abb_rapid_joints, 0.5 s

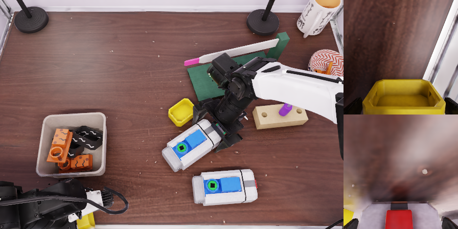R joints 36 123 85 -51 -30 90, 268 -98 27, -29 40 -87, -81 -59 0, 94. L joints -71 64 27 -38 0 1, 65 212 38, 8 -25 -96, -95 -31 0, 94. Camera 3 0 723, 43 0 -90, 0 -100 0
T_ROB_R: MoveAbsJ [36.2,123.4,84.7,-50.6,-29.8,90.3], vmax, fine, tool0;
T_ROB_R: g_MoveTo 93.7;
T_ROB_L: MoveAbsJ [-70.6,63.8,27.3,-38.0,-0.1,0.9], vmax, fine, tool0;
T_ROB_L: g_MoveTo 93.6;

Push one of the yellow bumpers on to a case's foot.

T_ROB_R: MoveAbsJ [36.2,123.4,84.7,-50.5,-30.1,90.4], vmax, fine, tool0;
T_ROB_R: g_MoveTo 52.2;
T_ROB_L: MoveAbsJ [-70.6,63.8,27.2,-37.9,-0.2,0.9], vmax, fine, tool0;
T_ROB_L: g_MoveTo 52.1;
